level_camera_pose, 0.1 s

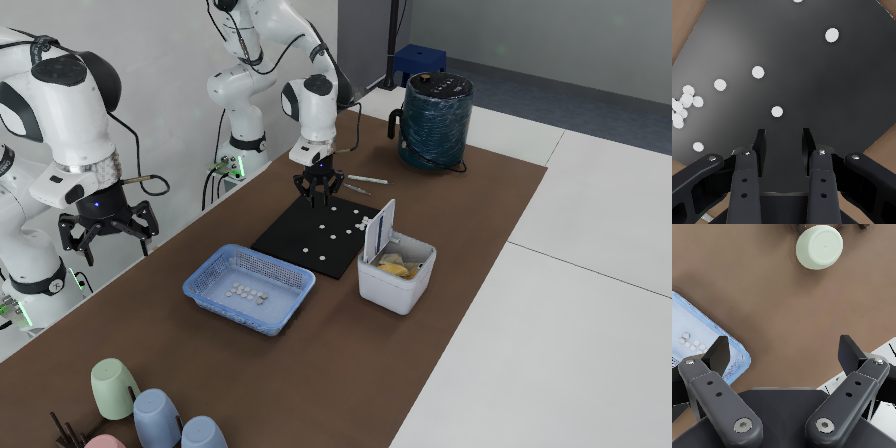R -374 622 689, 0 100 0, -95 0 -30, 88. L -35 838 1170, 0 100 4, -98 1 -20, 33. Camera 943, 1 62 79, 100 -1 0
R406655422500600500405500470088 L491709542500600504402501480033

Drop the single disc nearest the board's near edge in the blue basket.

L497711560500600500402500479034
